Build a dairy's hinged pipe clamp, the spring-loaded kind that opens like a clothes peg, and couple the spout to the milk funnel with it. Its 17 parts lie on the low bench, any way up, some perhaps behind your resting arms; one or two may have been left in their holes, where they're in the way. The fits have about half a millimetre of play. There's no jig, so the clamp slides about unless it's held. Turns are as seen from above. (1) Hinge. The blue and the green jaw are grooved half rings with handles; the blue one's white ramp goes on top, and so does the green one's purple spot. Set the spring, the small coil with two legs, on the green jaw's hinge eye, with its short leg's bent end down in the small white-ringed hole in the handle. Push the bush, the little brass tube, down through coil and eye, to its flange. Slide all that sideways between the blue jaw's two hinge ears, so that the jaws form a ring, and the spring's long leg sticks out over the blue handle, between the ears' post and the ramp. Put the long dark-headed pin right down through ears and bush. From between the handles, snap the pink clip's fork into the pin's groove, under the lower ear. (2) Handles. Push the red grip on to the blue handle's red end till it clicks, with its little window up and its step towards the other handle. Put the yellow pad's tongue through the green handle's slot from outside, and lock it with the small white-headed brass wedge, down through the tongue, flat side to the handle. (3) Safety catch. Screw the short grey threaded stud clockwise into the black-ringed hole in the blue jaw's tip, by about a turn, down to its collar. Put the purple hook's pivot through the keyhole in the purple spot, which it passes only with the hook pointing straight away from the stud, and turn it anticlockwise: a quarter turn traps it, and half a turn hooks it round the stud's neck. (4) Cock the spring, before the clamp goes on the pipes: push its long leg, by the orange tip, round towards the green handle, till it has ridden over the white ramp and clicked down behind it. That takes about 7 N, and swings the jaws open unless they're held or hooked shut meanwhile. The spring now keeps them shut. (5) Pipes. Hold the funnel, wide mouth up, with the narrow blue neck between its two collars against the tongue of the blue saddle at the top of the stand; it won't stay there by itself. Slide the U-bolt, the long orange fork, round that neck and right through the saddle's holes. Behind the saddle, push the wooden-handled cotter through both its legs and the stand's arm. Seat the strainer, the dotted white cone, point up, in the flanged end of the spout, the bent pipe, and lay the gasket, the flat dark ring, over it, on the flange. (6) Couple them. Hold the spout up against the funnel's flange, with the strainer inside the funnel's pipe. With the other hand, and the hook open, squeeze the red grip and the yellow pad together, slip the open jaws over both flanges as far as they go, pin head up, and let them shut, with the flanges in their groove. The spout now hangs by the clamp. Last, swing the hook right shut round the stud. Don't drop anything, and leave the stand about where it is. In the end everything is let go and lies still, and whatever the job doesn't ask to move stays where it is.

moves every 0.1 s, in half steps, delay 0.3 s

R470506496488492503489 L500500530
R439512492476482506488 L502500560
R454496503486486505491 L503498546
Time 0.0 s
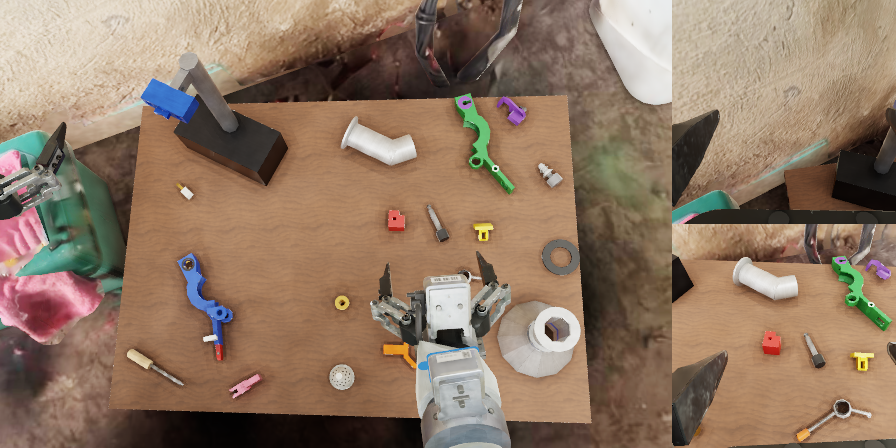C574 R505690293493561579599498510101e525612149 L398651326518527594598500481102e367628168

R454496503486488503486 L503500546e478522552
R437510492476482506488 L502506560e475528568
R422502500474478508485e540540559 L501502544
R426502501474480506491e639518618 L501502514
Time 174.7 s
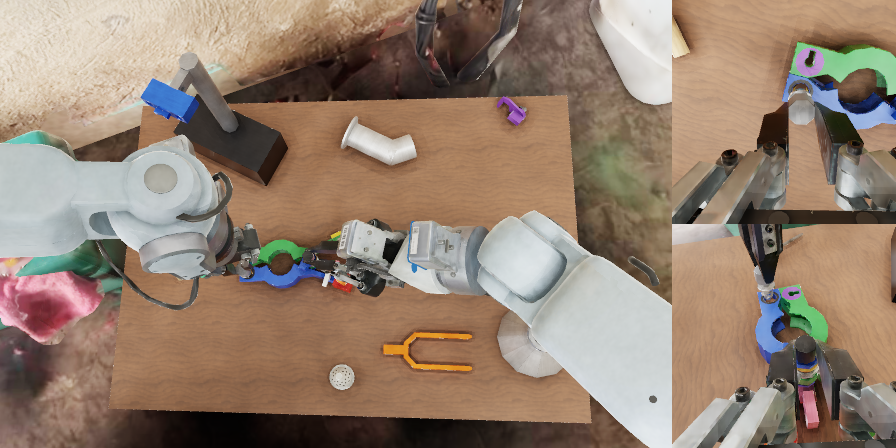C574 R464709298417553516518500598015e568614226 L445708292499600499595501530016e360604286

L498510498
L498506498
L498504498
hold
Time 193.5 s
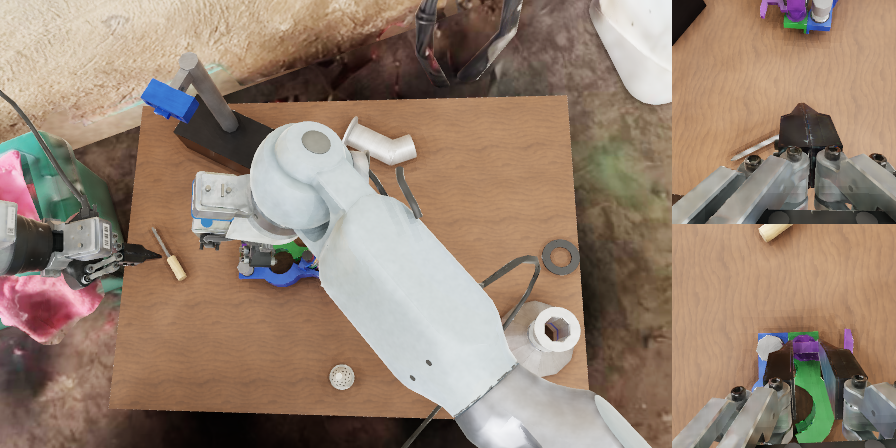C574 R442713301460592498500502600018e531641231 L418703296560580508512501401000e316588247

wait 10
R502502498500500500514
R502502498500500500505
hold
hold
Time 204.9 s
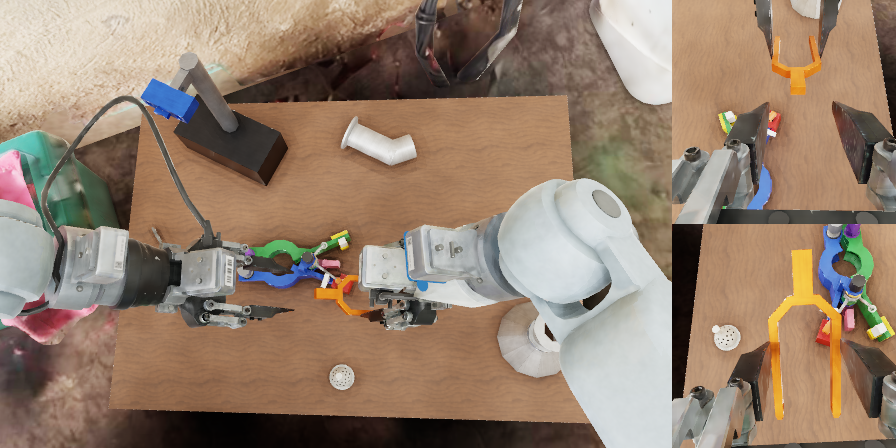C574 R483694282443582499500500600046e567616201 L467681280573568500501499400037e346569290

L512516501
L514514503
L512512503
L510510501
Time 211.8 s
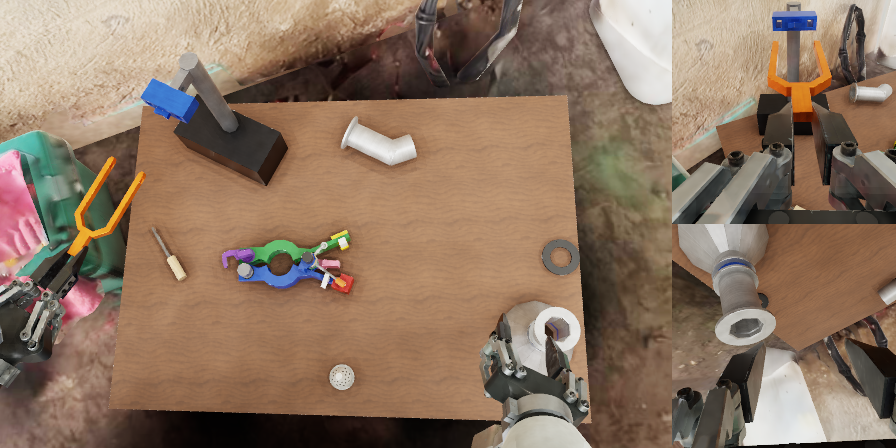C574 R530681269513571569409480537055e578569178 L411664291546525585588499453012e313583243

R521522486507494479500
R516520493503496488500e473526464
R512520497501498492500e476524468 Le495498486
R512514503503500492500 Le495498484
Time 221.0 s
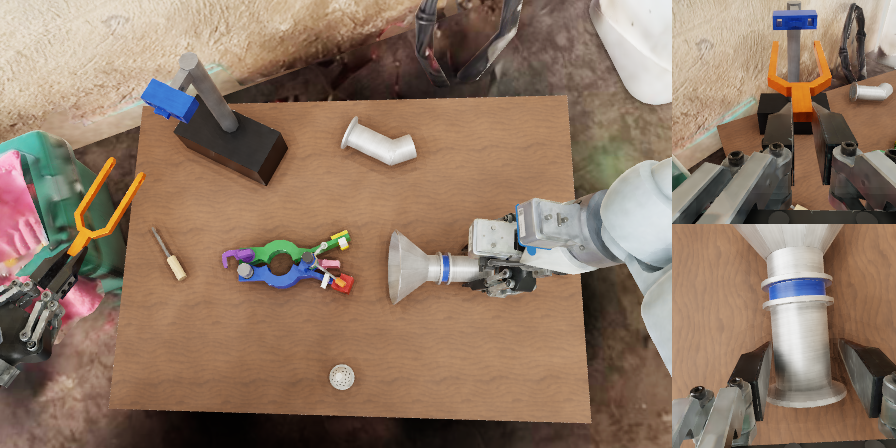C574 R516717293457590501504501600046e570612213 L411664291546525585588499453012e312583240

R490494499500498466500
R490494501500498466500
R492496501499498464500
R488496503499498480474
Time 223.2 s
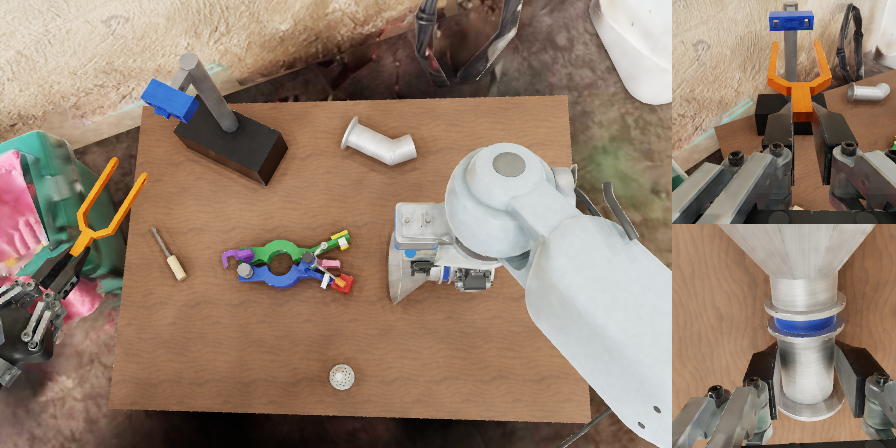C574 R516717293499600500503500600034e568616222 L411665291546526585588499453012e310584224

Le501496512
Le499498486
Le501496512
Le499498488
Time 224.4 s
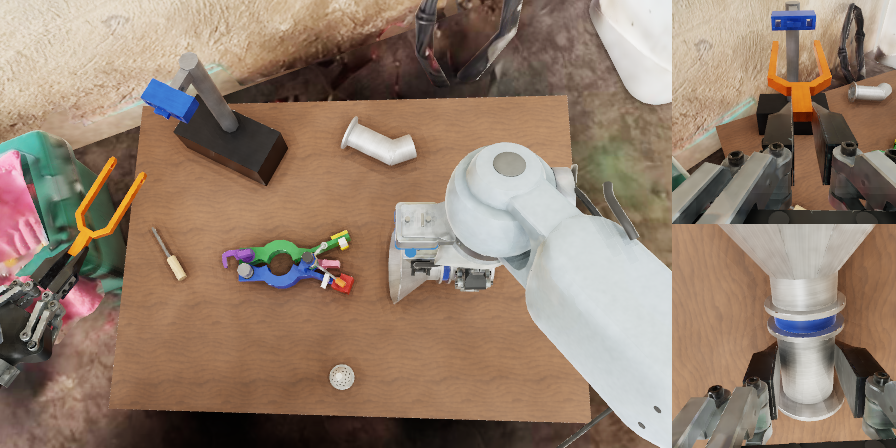C574 R516717293499600500503500600034e568615222 L411664291546526585588499453012e310584223

Le501496512
Le499498486
Le501496510
Le499498488
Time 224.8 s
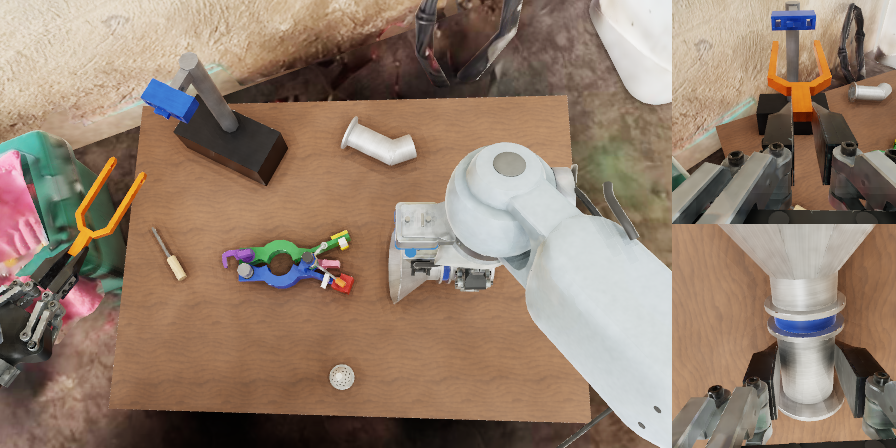C574 R516717293499600500503500600034e568615222 L411664291546526585588499453012e310584223

Le501496512
Le499498488
Le501496512
Le499498488
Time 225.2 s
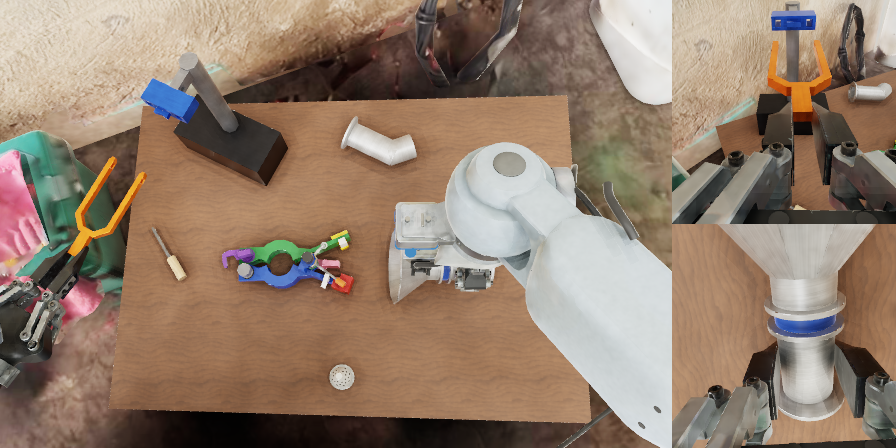C574 R516717293499600500503500600034e568615222 L411665291546526585588499453012e310584223

Le501496512
Le499498488
Le501496512
Le499498488
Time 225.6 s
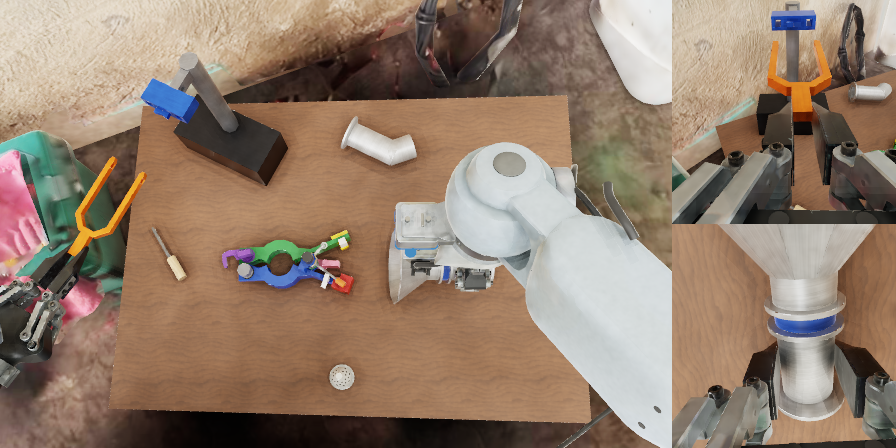C574 R516717293499600500503500600034e568615222 L411665291546526585588499453012e310584223

Le501496512
Le499498488
Le501496512
Le499498488
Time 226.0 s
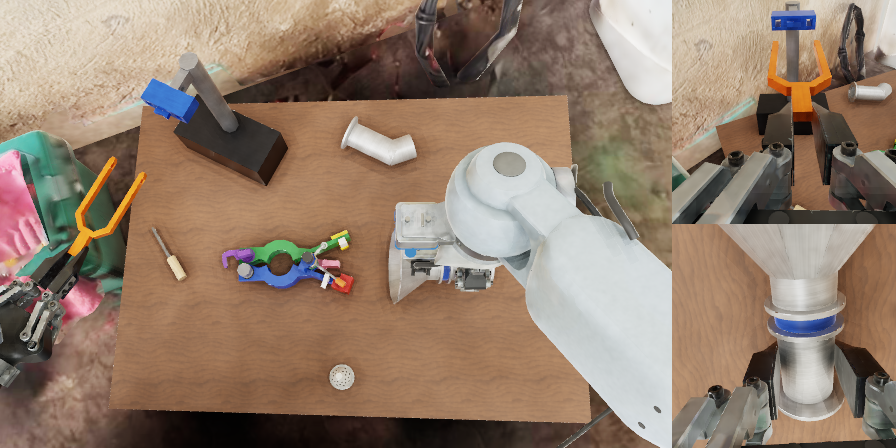C574 R516717293499600500503500600034e568615222 L411664291546526585588499453012e310584223

Le501496512
Le499498486
Le501496512
Le499498488
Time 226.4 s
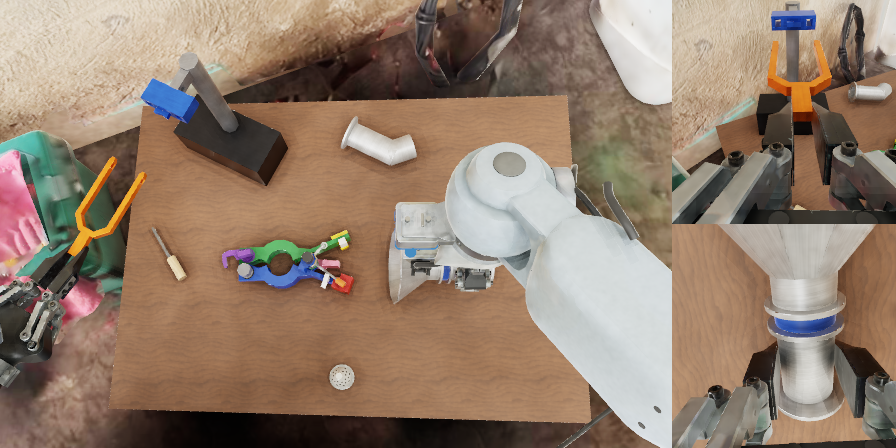C574 R516717293499600500503500600034e568615222 L411665291546526585588499453012e310584223

Le501496512
Le499498488
Le501496512
Le499498488
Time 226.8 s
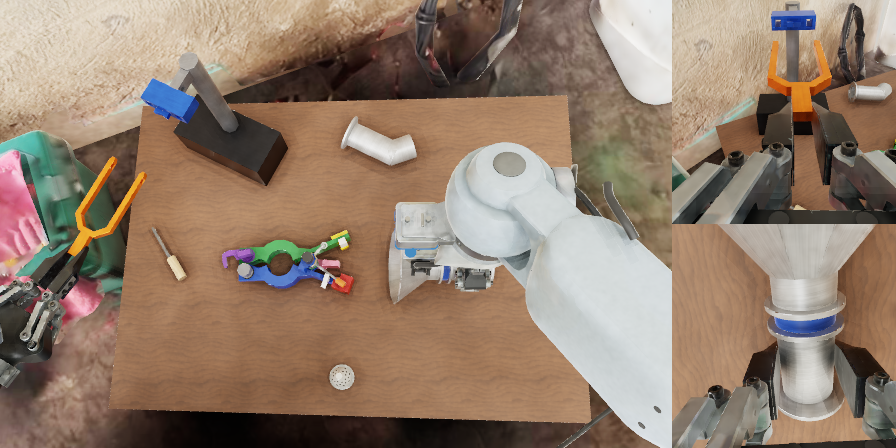C574 R516717293499600500503500600034e568615222 L411665291546526585588499453012e310584223

Le501496512
Le499498488
Le501496512
Le499498488
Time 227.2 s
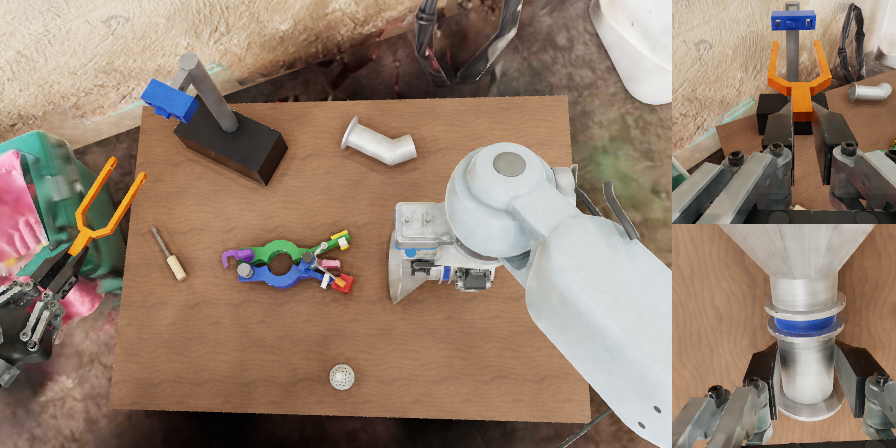C574 R516717293499600500503500600034e568615222 L411665291546526585588499453012e310584223

Le501496512
Le499498488
Le501496512
Le499498488
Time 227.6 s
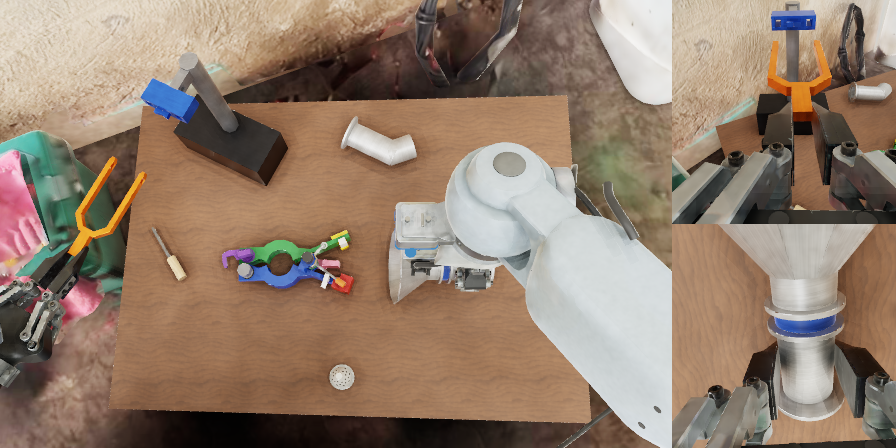C574 R516717293499600500503500600034e568615222 L411664291546526585588499453012e310584223

Le501496512
Le499498486
Le501496512
Le499498488
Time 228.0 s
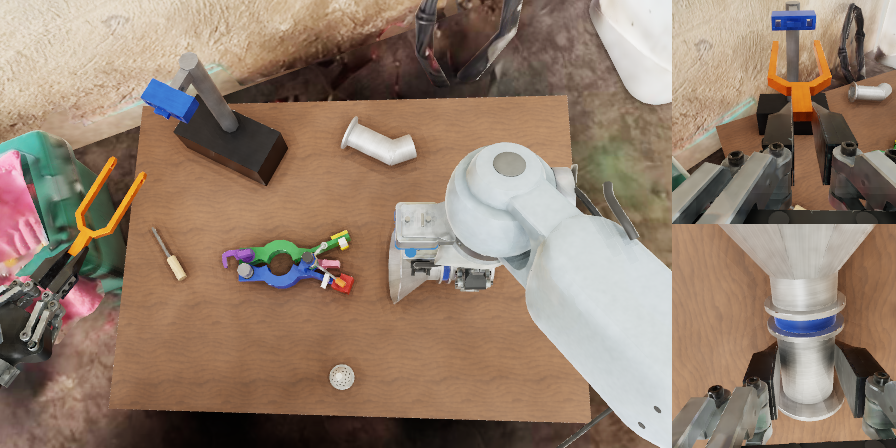C574 R516717293499600500503500600034e568615222 L411665291546526585588499453012e310584223

Le501496512
Le499498488
Le501496512
hold
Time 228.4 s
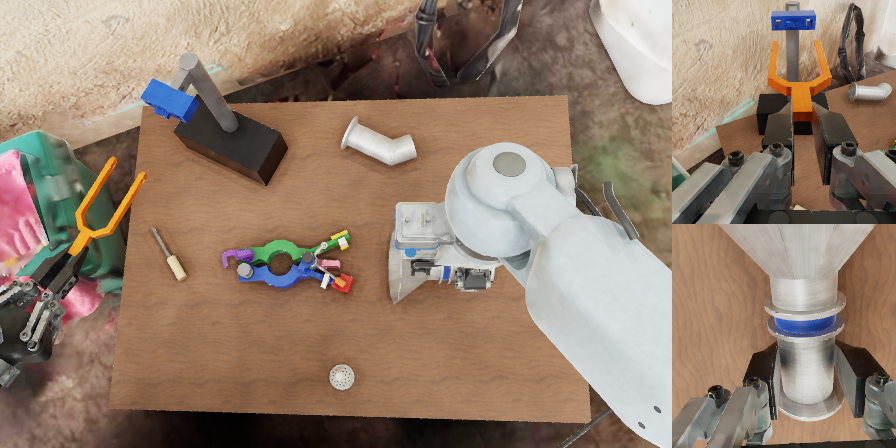C574 R516717293499600500503500600034e568615222 L411664291546526585588499453012e310584224

hold
hold
hold
hold
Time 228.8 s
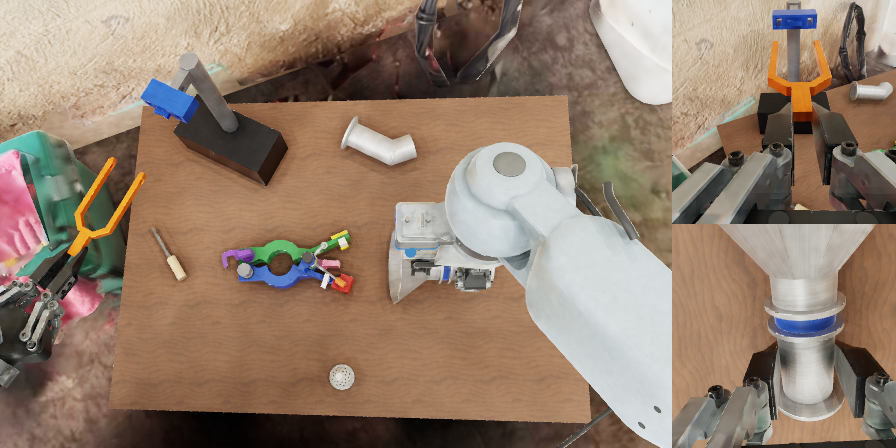C574 R516717293499600500503500600034e568615221 L411665291546526585588499452012e310584225

R502470496502502504490
R503442492504502506490
R499422482511506517490
R486416471516512527490
R467428482516512529490
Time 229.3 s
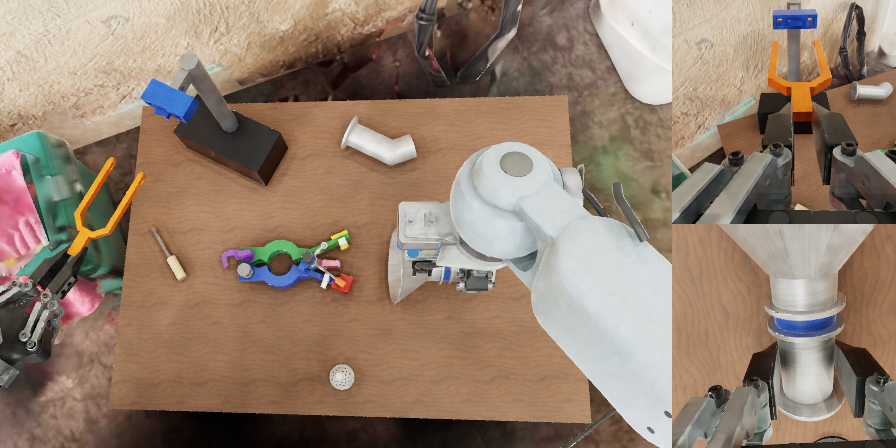C574 R517711292497600501504499600034e571611218 L411665291546526585588499453012e310584226

R438442500514512531490e500490440
R429458513512510529490e483520455
R431468517510510525490
R435472519510510521490
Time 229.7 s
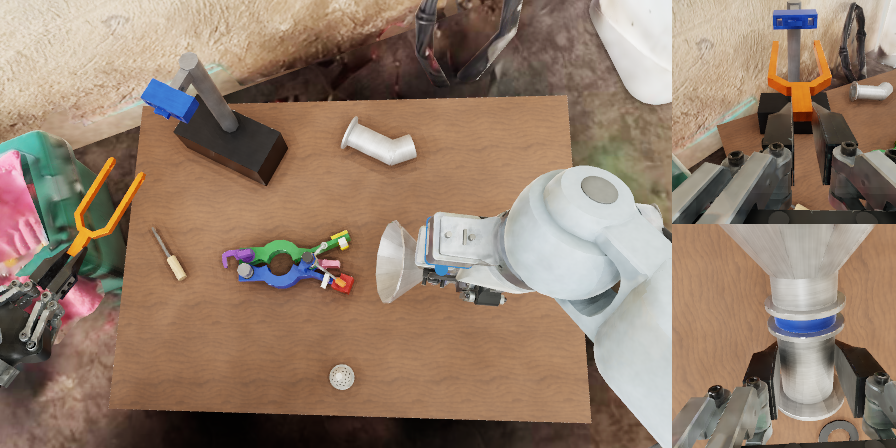C574 R510696290477596513515490598034e576603207 L411665291546526585588499453012e310584226

R433474521510508521490
R431474521508508524490
R433474521508508524490
R433478523508508524490
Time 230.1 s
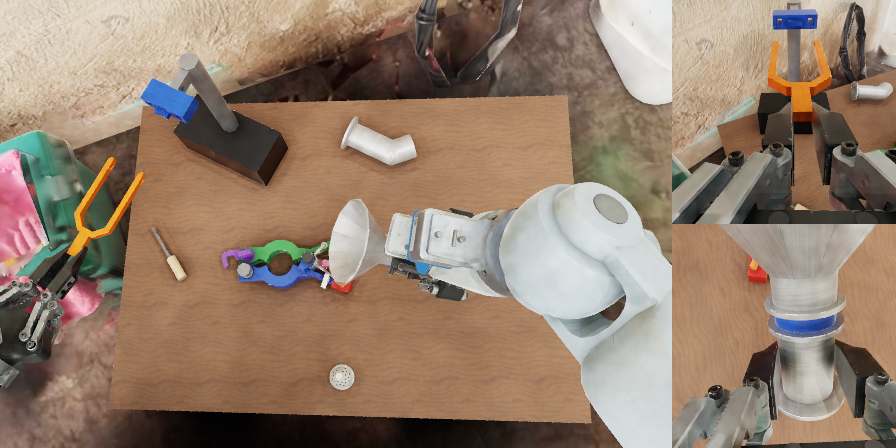C574 R496690294463590521523487596034e572608201 L411664291546526585588499453012e310584226

R429480523508506524490
R432482525508506524490
R434484525506506526490e455546489
R432486525506506526490
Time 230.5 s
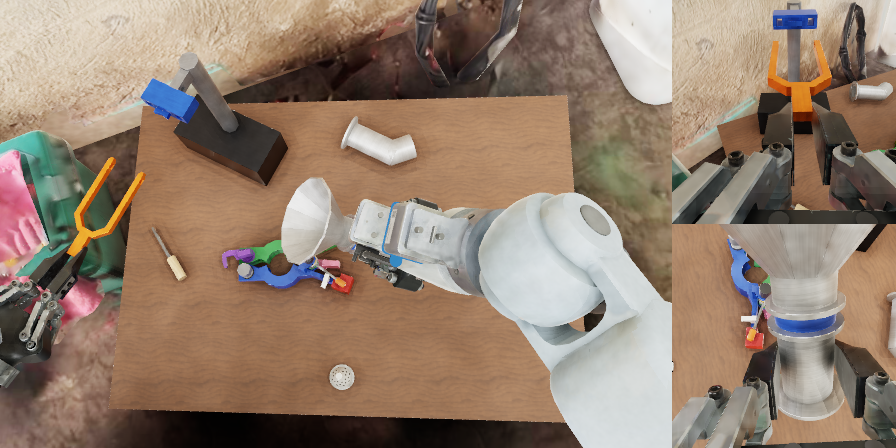C574 R482685299449581528530486594034e566615198 L411664291546526585588499453012e310584226

R436488529506506524490
R434488529504506524490
R430486529504506526490
R430486527506506526490
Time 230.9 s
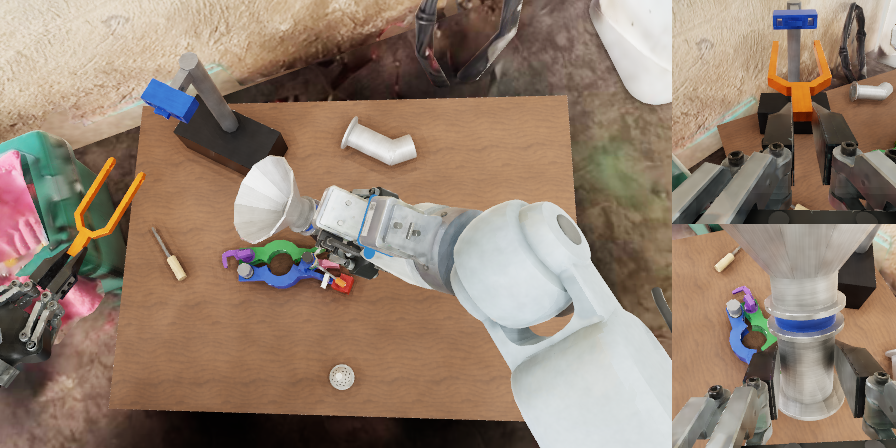C574 R467682305436569535537488592034e556625196 L411664291546526585588499453012e310584226

R432488527506506526490
R432488525504504526490
R432488527504504524490
R432488527506506524490
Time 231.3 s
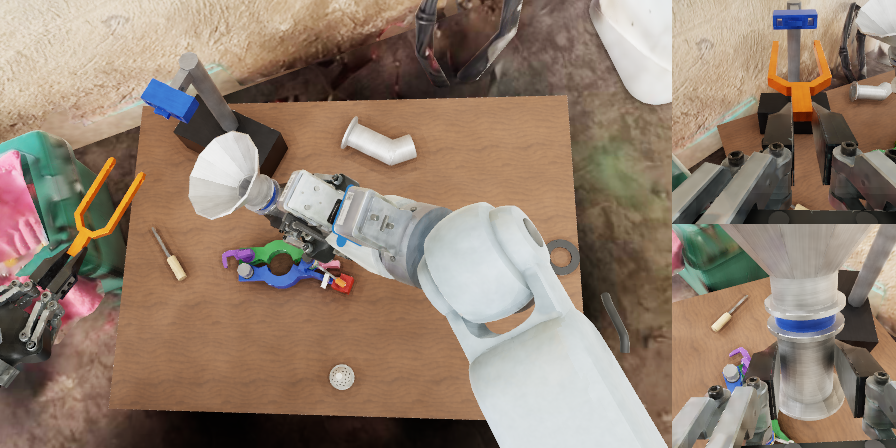C574 R455679310428556540542491590034e547632196 L411664291546526585588499453012e310584226

R430486527506506526490
R432488525504504526490
R436488525504504524490
R443490522503504520490
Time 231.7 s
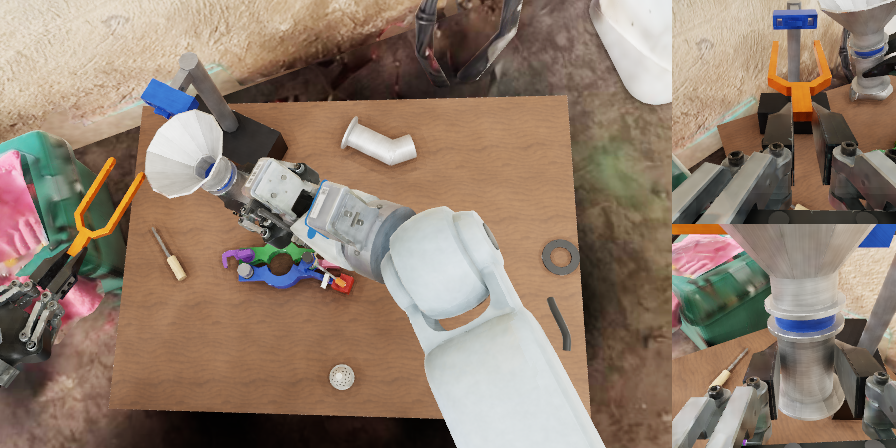C574 R440675316420540545547496588034e536639198 L411664291546526585588499453012e310584226

R453492517501504516490
R463494515501504514490
R469494512503502512490
R476496508503500508490e499502514
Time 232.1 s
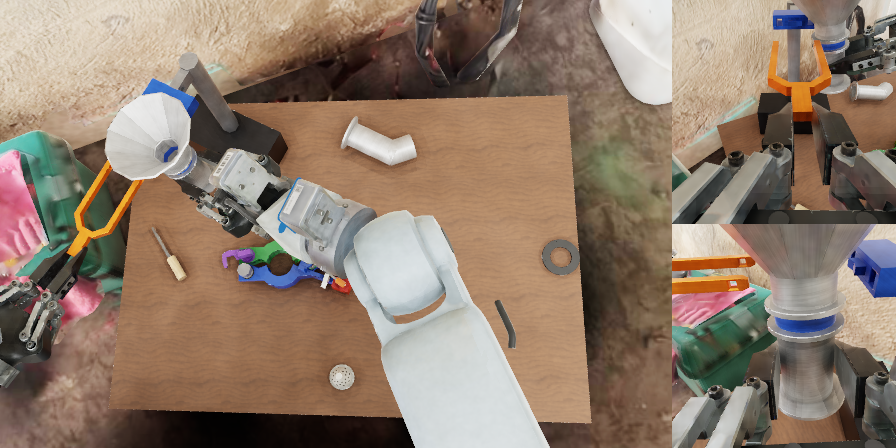C574 R430673320417528548550501587034e528642199 L411664291546526585588499453012e310584226

R483496509500502506490e507500518
R487496511502500504490
R487496511502500504490
R489496513500500506490
